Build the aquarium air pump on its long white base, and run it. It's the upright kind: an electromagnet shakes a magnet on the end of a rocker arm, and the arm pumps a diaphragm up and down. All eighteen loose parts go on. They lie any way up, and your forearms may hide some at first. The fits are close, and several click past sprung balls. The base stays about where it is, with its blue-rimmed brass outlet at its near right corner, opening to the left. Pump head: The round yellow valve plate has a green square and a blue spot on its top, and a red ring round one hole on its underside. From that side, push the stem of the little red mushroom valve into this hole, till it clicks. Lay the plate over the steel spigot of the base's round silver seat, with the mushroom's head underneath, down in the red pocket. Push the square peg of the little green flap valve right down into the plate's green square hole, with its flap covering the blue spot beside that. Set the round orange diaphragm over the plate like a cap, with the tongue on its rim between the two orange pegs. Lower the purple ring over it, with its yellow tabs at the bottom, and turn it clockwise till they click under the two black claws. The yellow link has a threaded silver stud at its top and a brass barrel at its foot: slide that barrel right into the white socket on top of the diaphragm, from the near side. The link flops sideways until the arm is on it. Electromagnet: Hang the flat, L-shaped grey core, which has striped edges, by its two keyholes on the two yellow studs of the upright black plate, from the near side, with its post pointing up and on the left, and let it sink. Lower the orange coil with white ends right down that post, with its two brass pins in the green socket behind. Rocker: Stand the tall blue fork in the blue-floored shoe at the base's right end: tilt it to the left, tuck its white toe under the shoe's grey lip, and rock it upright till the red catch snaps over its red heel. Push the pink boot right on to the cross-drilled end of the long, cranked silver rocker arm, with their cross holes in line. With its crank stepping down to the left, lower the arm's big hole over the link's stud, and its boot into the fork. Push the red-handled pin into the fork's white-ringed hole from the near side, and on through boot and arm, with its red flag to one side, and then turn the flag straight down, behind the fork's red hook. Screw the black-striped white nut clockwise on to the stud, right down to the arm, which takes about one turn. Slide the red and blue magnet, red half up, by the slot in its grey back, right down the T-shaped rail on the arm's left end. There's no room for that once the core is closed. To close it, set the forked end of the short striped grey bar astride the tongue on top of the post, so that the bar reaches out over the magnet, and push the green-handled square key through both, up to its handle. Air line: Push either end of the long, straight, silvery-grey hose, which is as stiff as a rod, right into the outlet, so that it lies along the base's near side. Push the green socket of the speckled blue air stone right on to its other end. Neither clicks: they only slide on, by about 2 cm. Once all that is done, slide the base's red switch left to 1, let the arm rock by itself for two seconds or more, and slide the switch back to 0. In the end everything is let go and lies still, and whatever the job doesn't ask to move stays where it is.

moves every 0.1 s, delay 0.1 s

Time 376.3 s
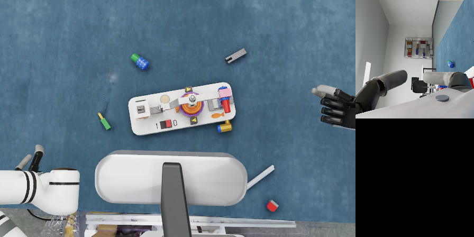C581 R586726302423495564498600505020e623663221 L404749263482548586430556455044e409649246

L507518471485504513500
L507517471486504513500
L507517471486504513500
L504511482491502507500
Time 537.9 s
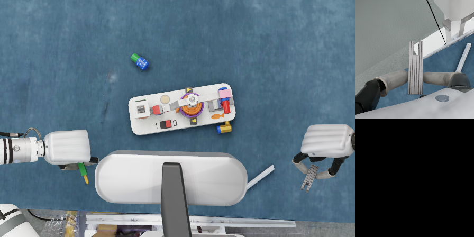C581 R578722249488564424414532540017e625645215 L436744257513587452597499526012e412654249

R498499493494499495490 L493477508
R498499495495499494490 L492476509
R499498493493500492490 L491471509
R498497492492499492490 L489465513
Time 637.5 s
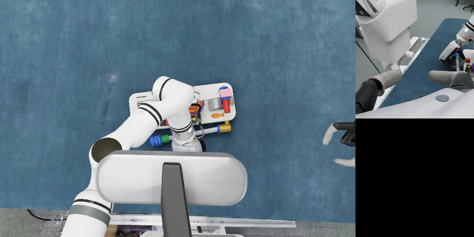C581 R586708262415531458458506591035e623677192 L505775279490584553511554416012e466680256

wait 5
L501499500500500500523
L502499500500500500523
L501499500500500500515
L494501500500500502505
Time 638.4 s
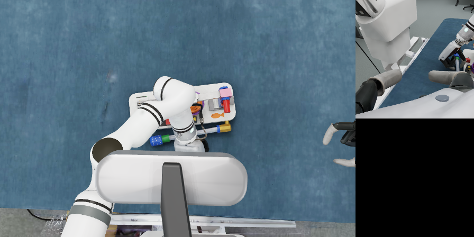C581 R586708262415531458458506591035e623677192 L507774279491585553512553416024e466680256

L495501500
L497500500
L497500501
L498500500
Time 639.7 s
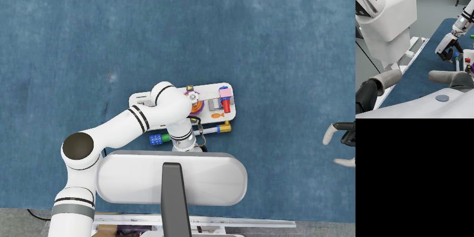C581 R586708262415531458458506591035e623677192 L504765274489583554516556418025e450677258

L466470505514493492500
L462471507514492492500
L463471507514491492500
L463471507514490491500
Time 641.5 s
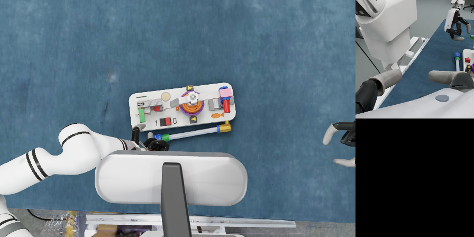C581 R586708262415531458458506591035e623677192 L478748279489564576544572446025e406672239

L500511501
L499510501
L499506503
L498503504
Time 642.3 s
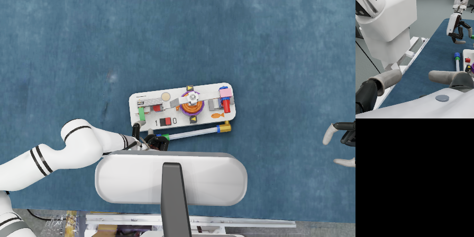C581 R586708262415531458458506591035e623677192 L478751282489564576544572446025e407673240

hold
hold
L499500501
L499500503
L499500502
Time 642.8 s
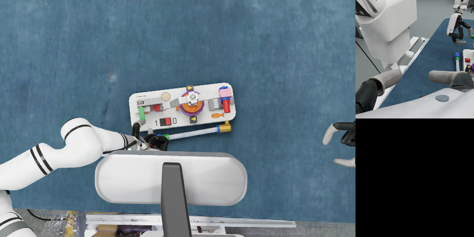C581 R586708262415531458458506591035e623677192 L478751283489564576544572446025e407673240

hold
hold
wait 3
L501500493500500500496
L502500486
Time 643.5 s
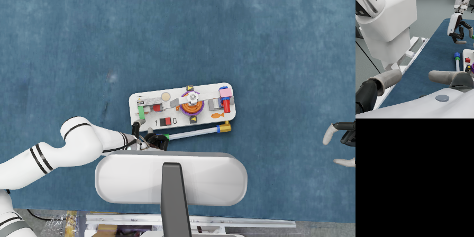C581 R586708262415531458458506591035e623677192 L478751283489564576544572446025e407673240

L503485487
L503470493
L515476500500496495500
L525491501500492491500
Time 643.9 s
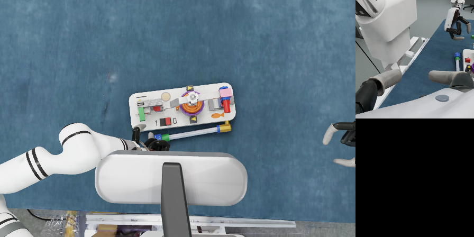C581 R586708262415531458458506591036e623677192 L479745279489564576545571446025e406671240

L533504501500489488500
L536509501499488487500
L523508499499493492500
L520508499499493491500
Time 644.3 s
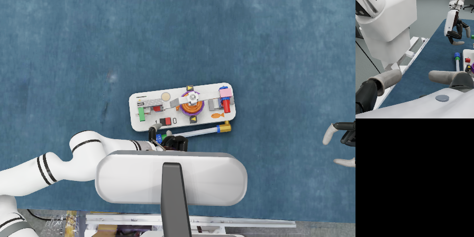C581 R586708262415531458458506591036e623677192 L491745280487567573563563454025e409678239

L523512500499489488500
L526514500499487486500
L521514500499487486500
L514513500498486486500
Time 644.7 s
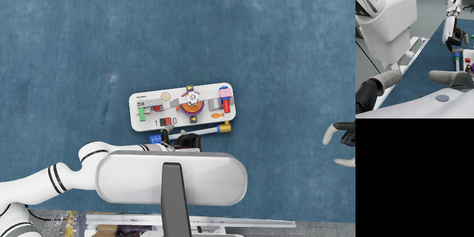C581 R586708262415531458458506591036e623677192 L500750280488570571578551464025e411688233

L509514500498486486500
L502514500499486486500
L497514500499486486500
L490514499498486486500
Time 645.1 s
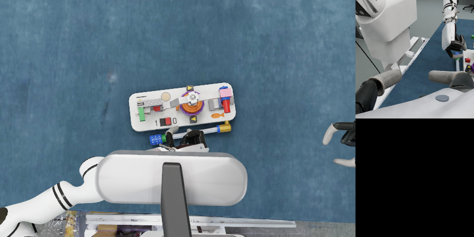C581 R586708262415531458458506591036e623677192 L502755280489573568592533480025e411697220

L486514499498486486500
L480515500497486487500
L479514499496487488500
L483512498495489489500
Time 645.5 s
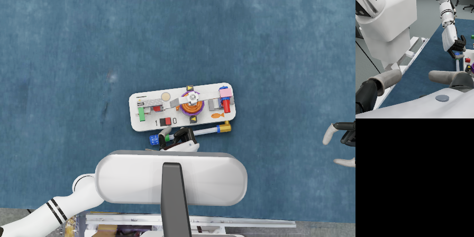C581 R586708262415531458458506591036e623677192 L497759281491574566598517495025e410699209

L488507499497492491500
L490505500498494494500
L492505499498495495500
L493504500499496496500
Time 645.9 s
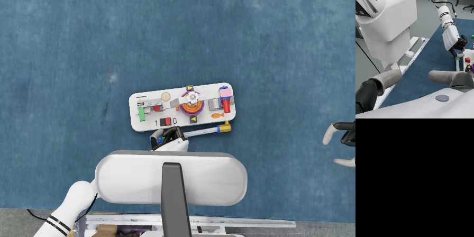C581 R586708262415531458458506591036e623677192 L492762281492578562600506505025e416705196

L493504500499496496500
L493503500499496496500e502501494
L493503499499497496500e501500495
L495504498499498497500
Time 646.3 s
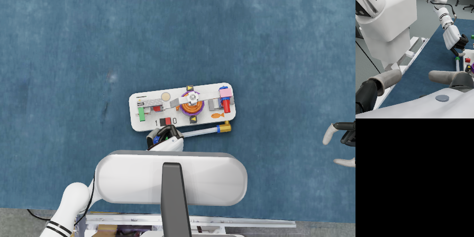C581 R586708262415531458458506591036e623677192 L489763281493578562599501510025e418706192

L498503499
hold
hold
hold
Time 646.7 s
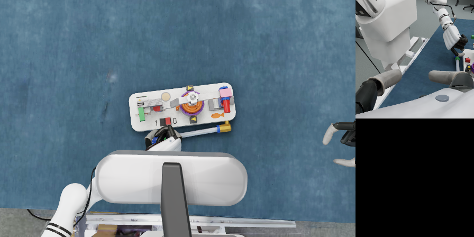C581 R586708262415531458458506591036e623677192 L488764281494579561599499511025e419707191

hold
L506503508
L511506514
L512507515
L507505510
L502507507e500501510
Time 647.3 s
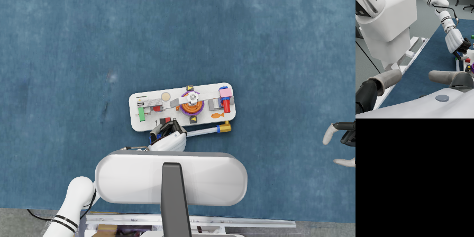C581 R586708262415531458458506591036e623677192 L492766285494579561599499511025e422709196

L500509505e499500509
L500511502
L500509502
L501505502
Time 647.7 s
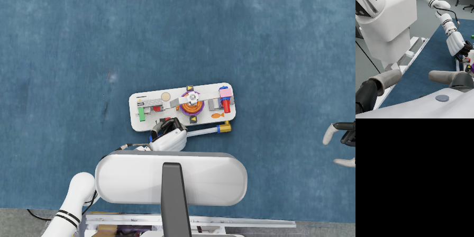C581 R586708262415531458458506591036e623677192 L492769287493579561599499511025e422709198

L500505502
L501506502
L501506502e497499508
L501503501e495497507
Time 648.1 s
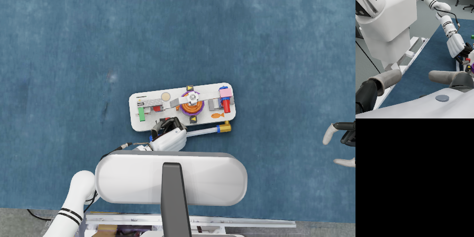C581 R586708262415531458458506591036e623677192 L492771288494579561599499511025e424710199

L500503499
hold
hold
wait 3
L499500500500500500476
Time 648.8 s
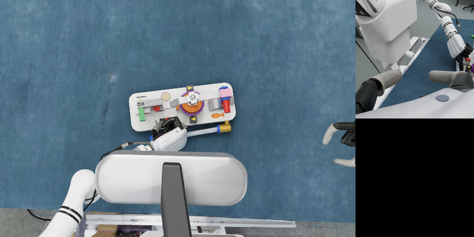C581 R586708262415531458458506591036e623677192 L492772288494579561599499511025e423709201

L499500500500499500476
L500500500500500500491
L500500500500500500491
L500500500500500500491
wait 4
L500500497
L501499494
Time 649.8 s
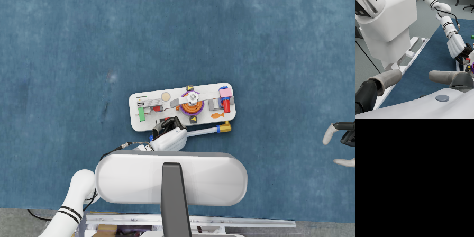C581 R586708262415531458458506591036e623677192 L492772288493579561599499512013e423709200

L502499492
L504498491
L505498492
L506499494e495498502
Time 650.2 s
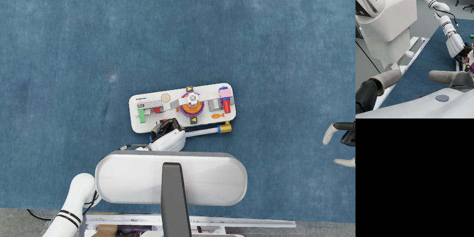C581 R586708262415531458458506591036e623677192 L491772287491579561599500514013e422709199

L507499495e496498504
L507499496
L507499496
L507499496
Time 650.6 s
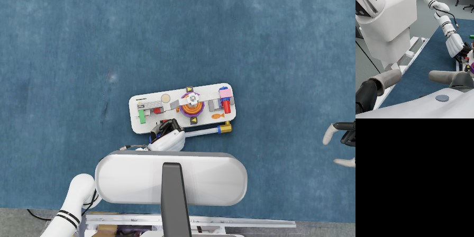C581 R586708262415531458458506591036e623677192 L490772287491579561599500514013e421709199

L507499496
L507499496
L507499496
L507499496
L507499496
L507499496
L507499496
L505499497
L503499498500501499491
L502499499
L500500500500500500491
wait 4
L501500500500500500524
L501500500500500500524
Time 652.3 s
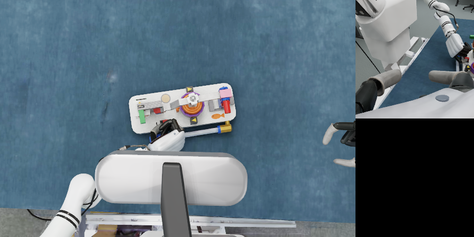C581 R586708262415531458458506591036e623677192 L490772286492579561599500513014e421709199

L501500500500500500516
L500499501500500500505
hold
hold
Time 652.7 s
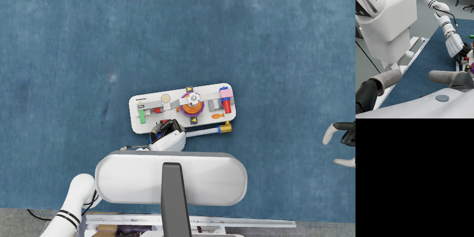C581 R586708262415531458458506591036e623677192 L491772286492579561599500513027e421709199

hold
hold
hold
hold
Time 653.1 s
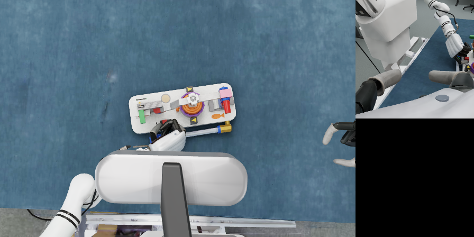C581 R586708262415531458458506591036e623677192 L491772286492579561599500513027e421709199

hold
hold
hold
hold
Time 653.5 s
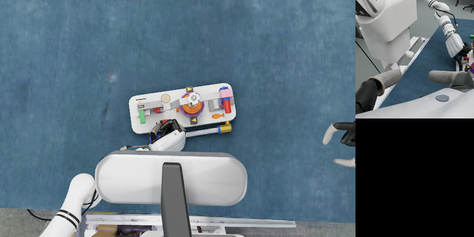C581 R586708262415531458458506591036e623677192 L491772286492579561599500513027e421708199

hold
hold
hold
hold
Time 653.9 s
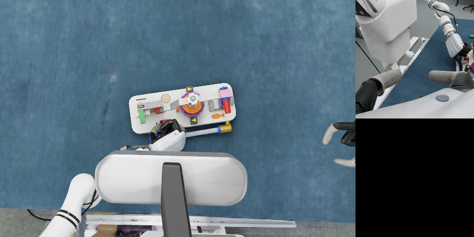C581 R586708262415531458458506591036e623677192 L491772286492579561599500513027e421708199

hold
hold
hold
hold
